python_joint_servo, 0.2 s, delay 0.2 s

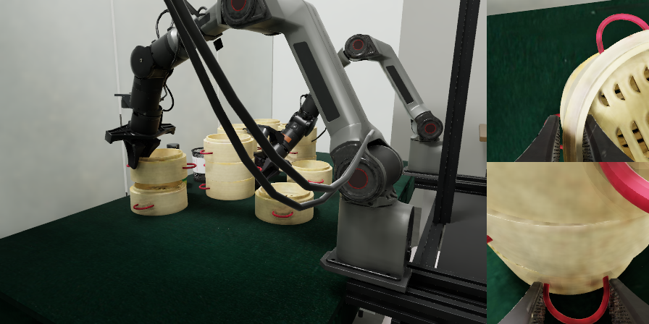R joints 18 125 -59 -76 -36 38, 389 -45 28, 31 71 -63, 91 -42 -2, 42. L joints -4 122 -97 -2 47 3, 505 260 120, 37 -2 -93, -8 -100 -1, 14. Camera -106 773 289, 53 -82 -22, -84 -54 0
right.servo_j([0.314, 2.187, -1.030, -1.327, -0.627, 0.664])
right.gripper.move(0.042)
left.servo_j([-0.071, 2.135, -1.685, -0.036, 0.815, 0.048])
left.gripper.move(0.014)

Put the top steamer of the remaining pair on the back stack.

right.gripper.move(0.000)
left.servo_j([-0.172, 1.994, -1.801, 0.019, 1.054, -0.085])
left.gripper.move(0.000)
